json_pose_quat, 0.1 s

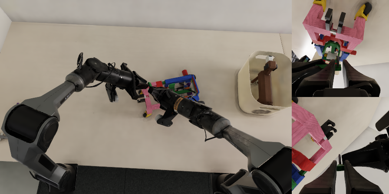R 307 -11 163, 55 65 -52, -4 64 77, 11. L 335 24 156, 12 -74 -66, 91 36 -23, 12. Camera -3 0 878, 37 2 -93, 6 -100 0
{"right": {"position": [0.307, -0.011, 0.163], "rotation": [0.267, 0.105, 0.866, 0.410], "gripper": 0.011}, "left": {"position": [0.335, 0.024, 0.156], "rotation": [0.271, 0.473, 0.778, -0.314], "gripper": 0.012}}

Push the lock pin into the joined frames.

{"right": {"position": [0.309, -0.009, 0.166], "rotation": [0.269, 0.106, 0.863, 0.414], "gripper": 0.000}, "left": {"rotation": [0.270, 0.472, 0.778, -0.314]}}
